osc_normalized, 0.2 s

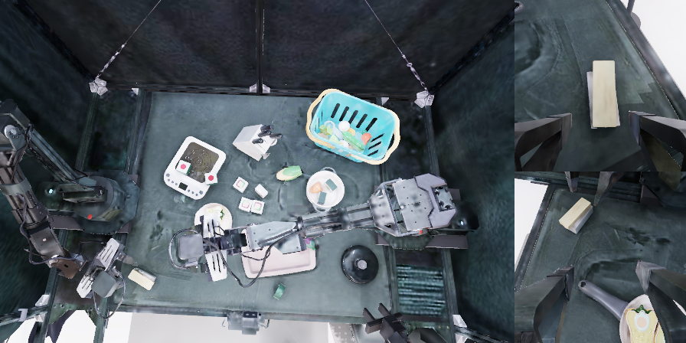R -142 159 187, -18 78 -60, 97 23 1, 52. L -209 351 61, -22 -47 -85, -89 45 -2, 52. Camera -141 -20 935, 28 2 -96, 5 -100 0

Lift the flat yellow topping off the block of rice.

[-0.001, -0.001, -0.001, 0.001, -0.006, -0.007, -1.00, 0.000, 0.000, 0.000, 0.000, 0.000, 0.000, -1.00]
